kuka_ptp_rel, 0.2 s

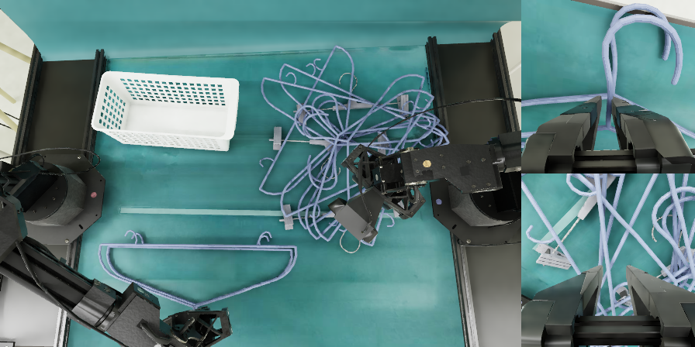R joints 3 -12 41 -6 61 -41, 9 -208 115, 9 1 -100, 68 73 7, 16. L joints -38 20 10 0 60 39, -257 140 66, 0 0 -100, -22 98 0, 4. Camera -144 5 799, 26 1 -97, 0 -100 -1

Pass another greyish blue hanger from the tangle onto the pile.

R: PTP_REL {A1 0.06, A2 -0.08, A3 0.08, A4 -0.13, A5 -0.11, A6 -2.52}
R: GRIP(17.2)
L: PTP_REL {A1 -0.01, A2 0.32, A3 0.22, A4 0.00, A5 -0.53, A6 0.01}
L: GRIP(0.0)
